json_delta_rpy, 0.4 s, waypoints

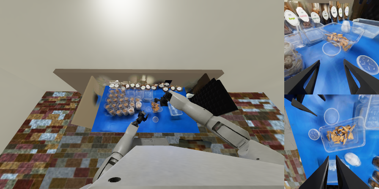R 505 -162 171, -4 14 -99, 100 -6 -5, 19. L 450 9 56, 73 -58 -37, -62 -78 1, 65. Base. Camera 160 58 1001, 50 0 -86, 0 -100 0

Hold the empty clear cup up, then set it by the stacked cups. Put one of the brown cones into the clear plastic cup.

{"right": {"position": {"x": -2.7, "y": 16.8, "z": -19.7}, "rotation": {"roll": -3.2, "pitch": 7.4, "yaw": 14.7}, "grip": 0.22}, "left": {"position": {"x": 9.8, "y": -2.6, "z": -17.7}, "rotation": {"roll": -0.6, "pitch": -1.3, "yaw": -0.2}, "grip": 0.74}, "base": {"forward": -0.2, "left": -0.2, "turn_left": 0.0}}
